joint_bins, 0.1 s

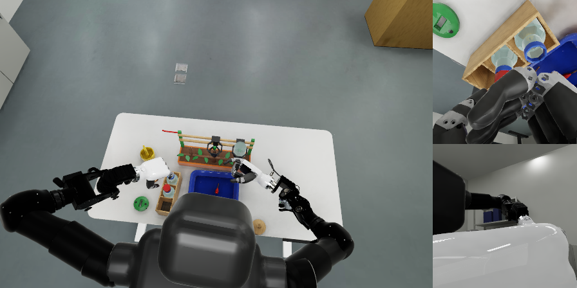R joints 34 -36 25 75 -42 23 39, 343 -69 241, -34 80 50, 90 42 -6, 66, tips -37 117 193, -32 202 194, -41 131 146, -61 134 136, -82 139 129. L joints -77 67 12 -115 103 -4 -3, 309 187 162, -30 -27 -91, 65 -76 0, 45, tips 52 106 186, 55 185 196, 56 125 144, 76 130 135, 97 134 126. Camera -5 -34 1180, 44 2 -90, 8 -100 2

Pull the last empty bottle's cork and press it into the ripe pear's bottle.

122 146 132 108 131 142 135 195 128 128 128 128 128 128 128 128 128 128 128 128 128 128 128 128 128 128 128 128 128 128 133 128 128 128 128 128 128 128 128 128 128 128 128 128 128 128
